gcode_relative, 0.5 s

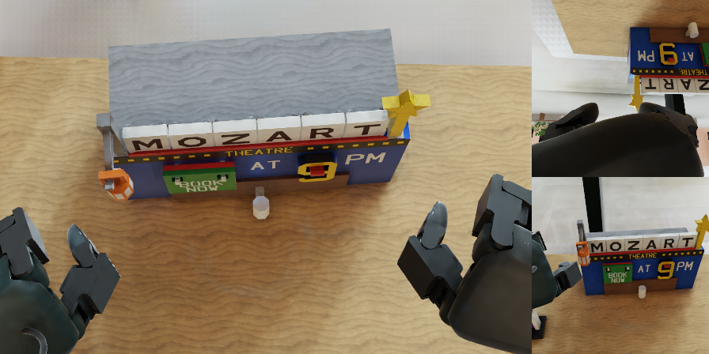R 306 -159 294, 75 6 -66, -9 100 -2, 46, tips -28 50 126, -29 105 124, -58 39 54. L 292 164 251, 82 7 -57, 8 -100 -1, 48, tips 16 50 127, 16 103 126, 46 35 50. Camera 144 -8 880, 31 0 -95, 2 -100 0

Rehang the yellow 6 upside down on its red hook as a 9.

T1 G91 G1 X0.6 Y0.5 Z-0.7 A-0.1 B0.0 C0.2 S52.4
T2 G91 G1 X0.0 Y0.0 Z0.0 A0.0 B0.0 C0.0 S53.2
